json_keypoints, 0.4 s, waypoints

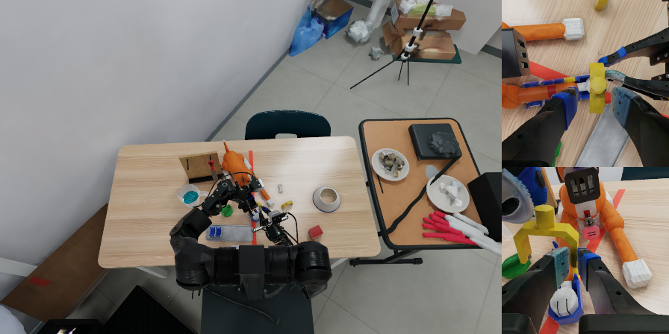R 290 -39 88, 89 42 -15, 39 -90 -20, 6. L 299 -11 129, 6 -50 -86, -91 -39 16, 28. Camera -122 -6 1276, 46 1 -89, -2 -100 -1
{"right": {"points": [183.3, -89.8, 105.3, 285.4, -27.3, 90.3, 295.5, -50.5, 85.0]}, "left": {"points": [292.2, 49.1, 232.4, 277.6, -20.2, 132.7, 320.9, -1.8, 125.0]}}

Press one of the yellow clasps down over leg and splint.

{"right": {"points": [183.7, -89.5, 106.0, 287.0, -29.6, 90.3, 294.9, -47.6, 86.2]}, "left": {"points": [291.4, 43.8, 228.5, 288.4, -20.1, 126.5, 306.7, -12.6, 123.2]}}
